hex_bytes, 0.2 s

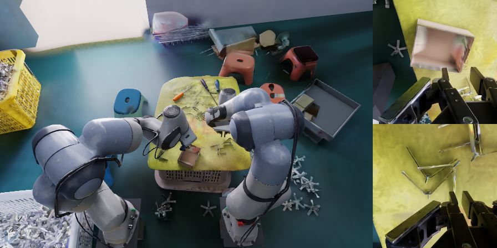R 223 1146 628, 6 98 -17, -99 8 11, 15. L 7 1031 509, 19 98 7, 15 -10 98, 36. Camera 1188, 0 85 52, 100 0 0

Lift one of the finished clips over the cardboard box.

800800800800800800D3980080080080080080098A
